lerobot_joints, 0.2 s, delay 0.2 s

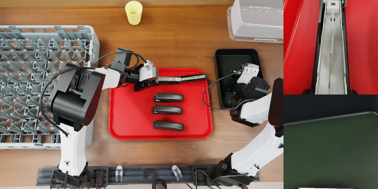R joints -22 118 28 62 -7 -5, 395 -383 19, 86 -20 -48, -23 -97 -1, 39. L joints -19 129 66 5 54 55, 371 -34 16, 2 -87 -49, -100 -2 0, 29. Camera 64 30 785, 31 0 -95, -2 -100 0
{"right_j1.pos": -22.4, "right_j2.pos": 118.2, "right_j3.pos": 27.9, "right_j4.pos": 62.1, "right_j5.pos": -6.8, "right_j6.pos": -4.7, "right_grip.pos": 41, "left_j1.pos": -18.8, "left_j2.pos": 129.3, "left_j3.pos": 66.4, "left_j4.pos": 5.2, "left_j5.pos": 54.0, "left_j6.pos": 54.5, "left_grip.pos": 31}

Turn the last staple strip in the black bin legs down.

{"right_j1.pos": -22.3, "right_j2.pos": 117.9, "right_j3.pos": 26.6, "right_j4.pos": 61.9, "right_j5.pos": -5.9, "right_j6.pos": -3.9, "right_grip.pos": 37, "left_j1.pos": -19.2, "left_j2.pos": 129.1, "left_j3.pos": 65.4, "left_j4.pos": 6.4, "left_j5.pos": 54.3, "left_j6.pos": 53.8, "left_grip.pos": 0}
